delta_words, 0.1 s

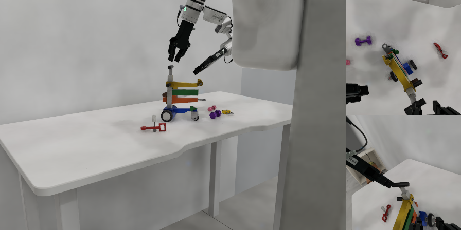R 98 139 1220, -79 53 -32, -12 38 92, 30. L 7 83 1125, -35 93 14, -66 -14 -73, 27. Camera 318, 0 26 97, 100 0 0

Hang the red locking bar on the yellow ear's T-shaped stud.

R left 3 up 4 near 6 tipnear 7 cw 6 tipright 4 open 1 L left 6 down 1 near 12 tipnear 1 cw 8 close 1
